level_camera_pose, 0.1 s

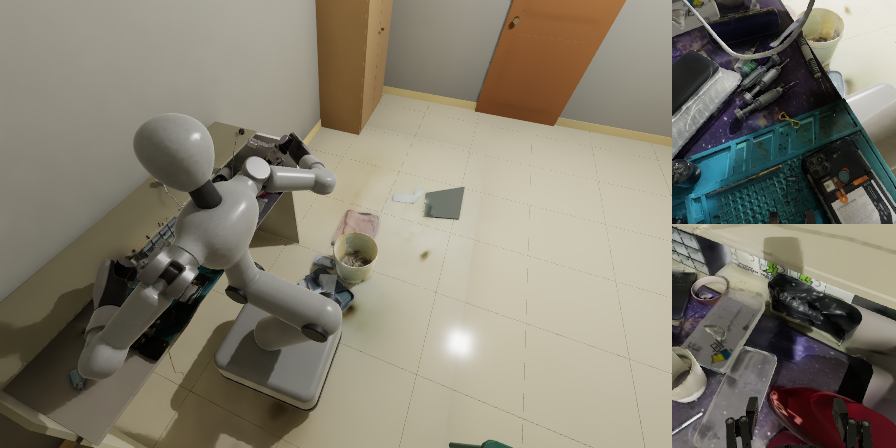R -433 1077 1293, -80 59 -10, -13 -1 99, 69. L -675 1191 735, 39 82 42, 73 0 -68, 26. Camera 1236, 0 75 66, 100 0 0
R392769573420559490487499599069 L331798434539582542573500432026

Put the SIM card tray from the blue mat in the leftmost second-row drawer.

L332798434539582542573500432026
